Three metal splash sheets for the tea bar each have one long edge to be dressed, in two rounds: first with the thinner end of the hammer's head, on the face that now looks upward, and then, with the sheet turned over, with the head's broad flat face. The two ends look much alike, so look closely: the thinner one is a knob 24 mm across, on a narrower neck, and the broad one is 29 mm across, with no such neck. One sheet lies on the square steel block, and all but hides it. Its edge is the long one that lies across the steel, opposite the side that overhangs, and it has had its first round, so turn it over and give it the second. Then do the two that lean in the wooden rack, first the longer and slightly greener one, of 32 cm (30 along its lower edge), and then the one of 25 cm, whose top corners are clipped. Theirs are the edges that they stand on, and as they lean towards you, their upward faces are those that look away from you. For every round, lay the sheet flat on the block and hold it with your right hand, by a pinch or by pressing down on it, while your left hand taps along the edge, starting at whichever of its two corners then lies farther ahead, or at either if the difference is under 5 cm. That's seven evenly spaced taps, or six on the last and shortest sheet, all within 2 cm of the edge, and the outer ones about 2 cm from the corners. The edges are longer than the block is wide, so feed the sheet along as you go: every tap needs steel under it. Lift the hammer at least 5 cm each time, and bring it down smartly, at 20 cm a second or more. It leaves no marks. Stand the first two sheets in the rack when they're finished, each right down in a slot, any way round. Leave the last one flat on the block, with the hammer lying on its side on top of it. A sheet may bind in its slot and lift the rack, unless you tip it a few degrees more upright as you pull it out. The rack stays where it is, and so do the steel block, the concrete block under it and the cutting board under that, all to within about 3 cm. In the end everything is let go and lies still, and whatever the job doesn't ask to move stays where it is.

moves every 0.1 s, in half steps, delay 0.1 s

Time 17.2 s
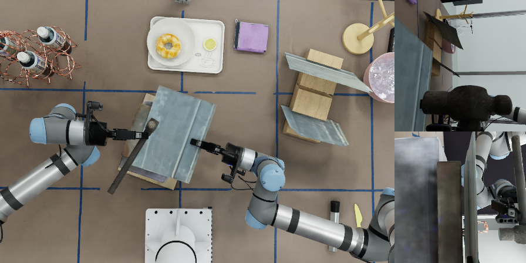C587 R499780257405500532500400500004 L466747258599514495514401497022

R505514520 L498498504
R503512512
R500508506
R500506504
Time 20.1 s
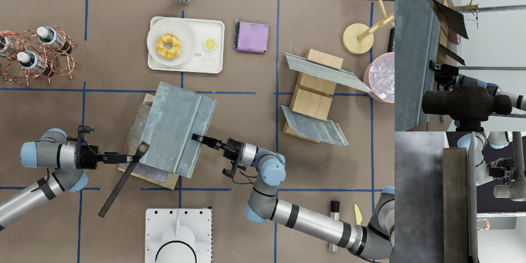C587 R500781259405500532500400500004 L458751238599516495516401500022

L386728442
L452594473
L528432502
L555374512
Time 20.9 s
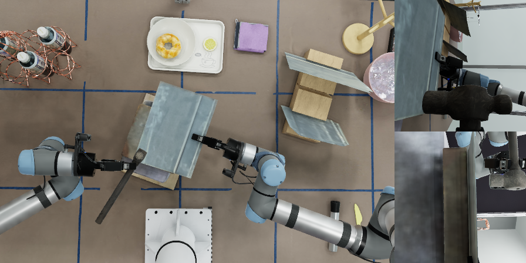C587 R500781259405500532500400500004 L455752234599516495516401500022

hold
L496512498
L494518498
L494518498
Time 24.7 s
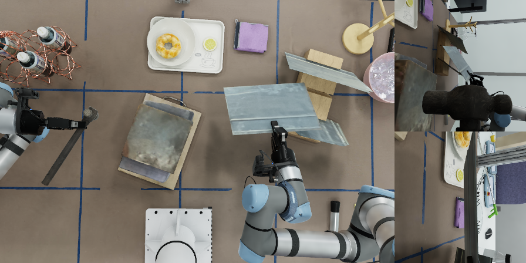C587 R571763271498555584499416555004 L420741266598518495518402499022

R658504529444558506496
R656508530445546510496
R652510530449532511496
R650512530455520511496
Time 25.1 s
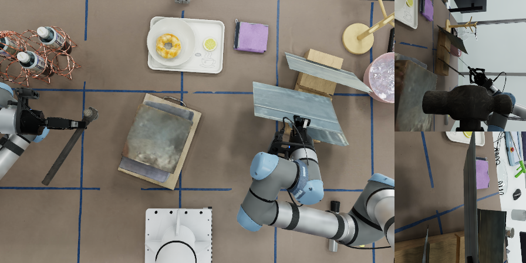C587 R592764275517575564518433572004 L420741266598518495518402499022

R638510529463512511496
R628510527471506510496
R604508523480502507496
R583506518488500505496
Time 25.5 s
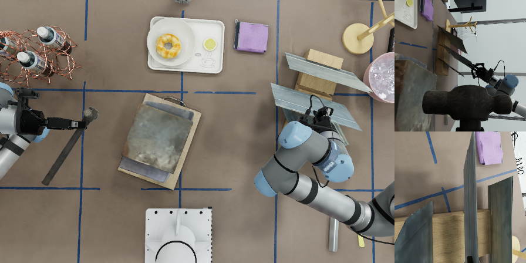C587 R608765279516584551525446581004 L420740266598518495518402499022

R557504512494500502496
R537502508
R522502505
R512500503
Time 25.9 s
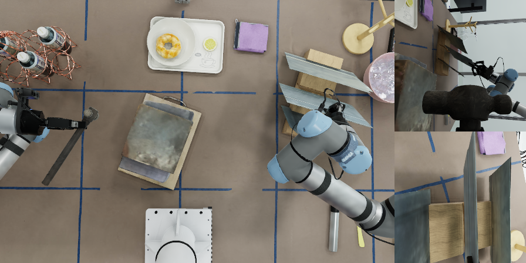C587 R615766280515586549525448582004 L420741266598518495518402499022

R506500502
hold
hold
hold
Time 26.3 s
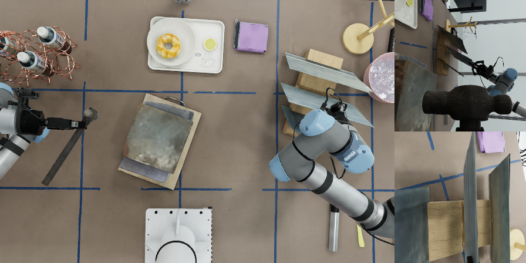C587 R616766280516586549525448582004 L420741266598518495518402499022

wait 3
R500500498
R500502498
R500504500
R502520506502500500496
R505534514
R510552525
R512566533
R512570535
R512570535
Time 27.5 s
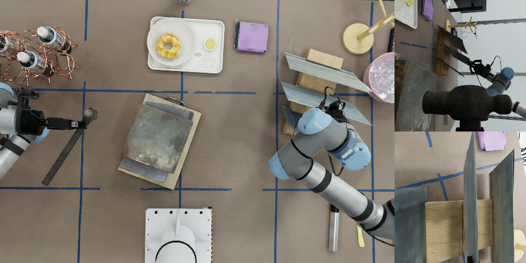C587 R617772284516585550525448581004 L420741266598518495518402499022

R510562529
R508554524504500500496
R505544516
R505538510506500498496
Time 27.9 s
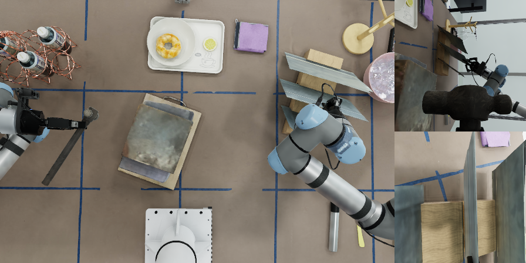C587 R618778287516585550525447581004 L420741266598518495518402499022

R502528506
R502518504
R502512502
R502506502
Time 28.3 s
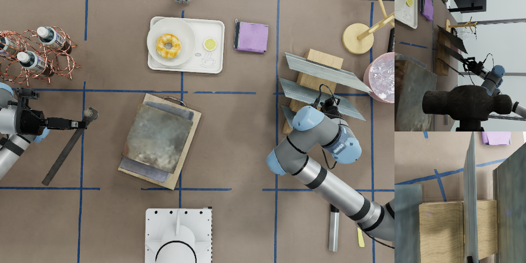C587 R618782288516584552525445580004 L420741266598518495518402499022

hold
hold
hold
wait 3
R498498498500500500538
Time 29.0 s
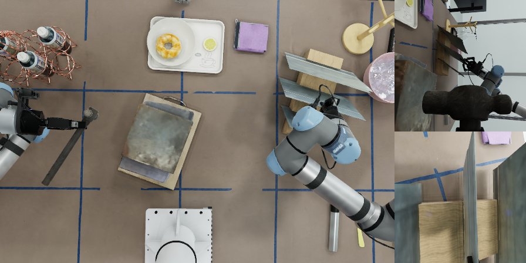C587 R618782288516584552525445580004 L420741266598518495518402499022

R498498498500500500538
R495482488500500500538
R493468478500500500538
R487444463500500500524
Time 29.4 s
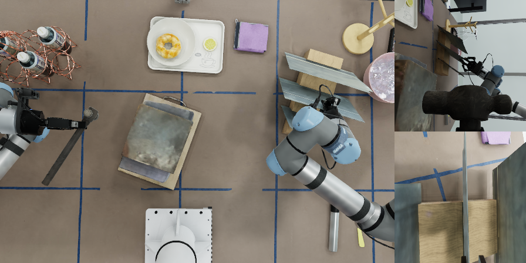C587 R618782288517583553525445580026 L420741266598518495518402499022

R485426451498500500508
R487418455
R489414463
R500420496
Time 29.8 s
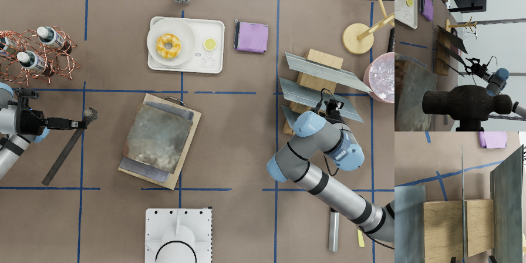C587 R617773282517584552525445580042 L420741266598518495518402499022

R508422530
R516436565
R524446591
R531476606
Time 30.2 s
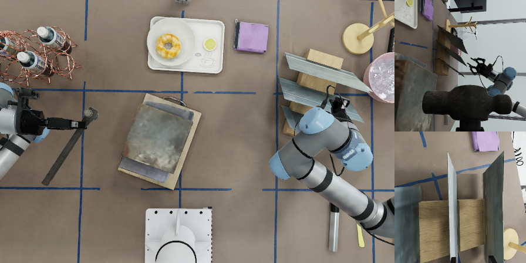C587 R617765285517584552525445580042 L420741266598518495518402499022

R534502616
R531538610
R531568602
R528590592
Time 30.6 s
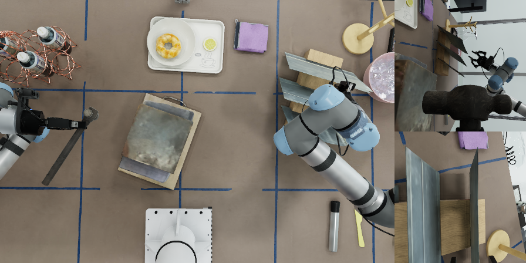C587 R622766300517584552525445580042 L420741266598518495518402499022

R526602582
R521596571
R518588561
R511566543
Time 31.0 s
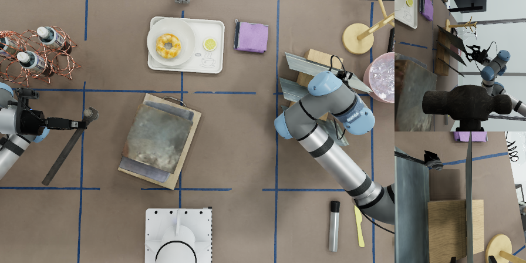C587 R625778309517584552525445580042 L420741266598518495518402499022

R504548530
R501530518
R499516510
R496508504
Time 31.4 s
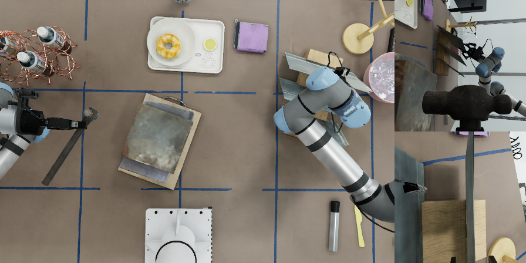C587 R626783313517584552525445580042 L420741266598518495518402499022

R496504502
R496502500
R496500500
hold
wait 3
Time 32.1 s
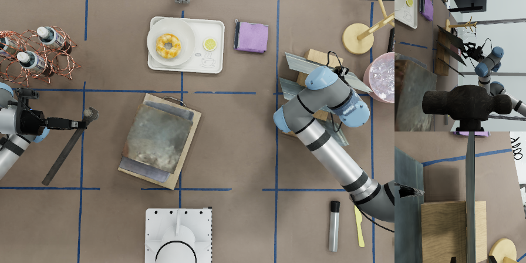C587 R626784313517584552525446580042 L420741266598518495518402499022

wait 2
R500500500500500500460
R500500500500500500460
R500500500500500500460
hold
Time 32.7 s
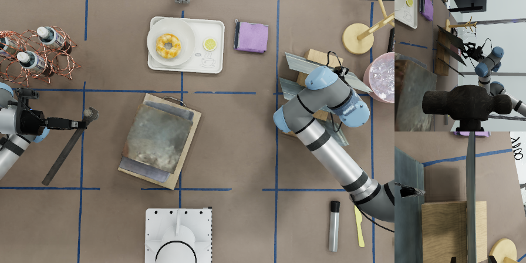C587 R626784313517584552525446580026 L420741266598518495518402499022

R500500500500500500474
R500500500500500500490
R500496504496500502495
R502494506494500502495
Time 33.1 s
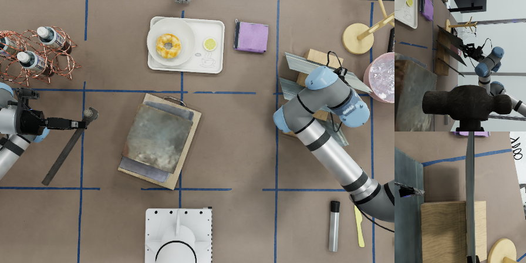C587 R626784313517584552525445580005 L420741266598518495518402499022

R503490508490500503495
R503484512490500503495
R504472504492500503495
R502460494494500502495
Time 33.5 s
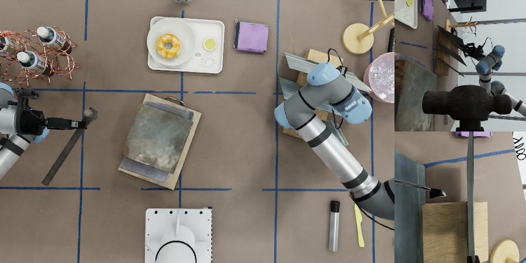C587 R626783314515586548525449582005 L420741266598518495518402499022

R497442480
R492426468
R489418463
R491414458
